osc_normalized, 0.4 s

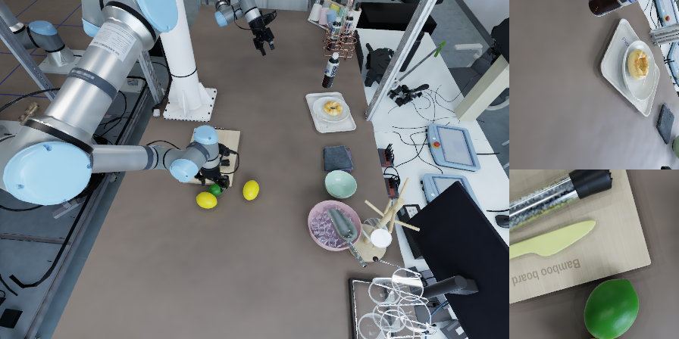R 223 -581 71, -2 -6 -100, 96 -28 -1, 82. L 412 188 223, 49 -51 -71, 49 -51 70, 88. Camera 428 -1129 1017, -3 57 -82, 100 8 1

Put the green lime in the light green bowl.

[0.013, 0.049, -0.138, 0.000, 0.000, 0.000, -0.86, 0.000, 0.000, 0.000, 0.000, 0.000, 0.000, -0.99]
